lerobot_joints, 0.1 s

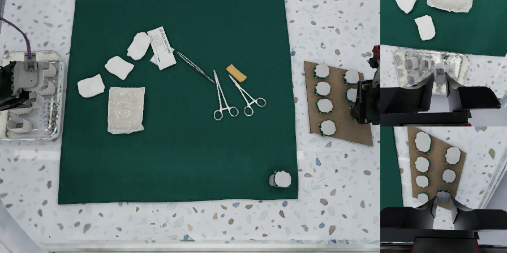R joints -17 107 71 -29 -13 -24, 394 -401 56, 48 8 -88, 16 -99 -1, 34. L joints 21 133 121 -87 29 106, 418 409 94, 7 -49 -87, -99 -12 -1, 28. Camera 160 8 843, 24 2 -97, 0 -100 -2
{"right_j1.pos": -17.3, "right_j2.pos": 106.5, "right_j3.pos": 70.8, "right_j4.pos": -28.8, "right_j5.pos": -12.6, "right_j6.pos": -23.7, "right_grip.pos": 40, "left_j1.pos": 20.5, "left_j2.pos": 132.7, "left_j3.pos": 120.8, "left_j4.pos": -86.8, "left_j5.pos": 29.0, "left_j6.pos": 106.3, "left_grip.pos": 32}

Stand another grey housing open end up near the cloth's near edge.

{"right_j1.pos": -17.2, "right_j2.pos": 106.6, "right_j3.pos": 71.0, "right_j4.pos": -28.8, "right_j5.pos": -12.7, "right_j6.pos": -23.6, "right_grip.pos": 27, "left_j1.pos": 20.5, "left_j2.pos": 131.3, "left_j3.pos": 122.3, "left_j4.pos": -88.0, "left_j5.pos": 29.1, "left_j6.pos": 106.3, "left_grip.pos": 18}
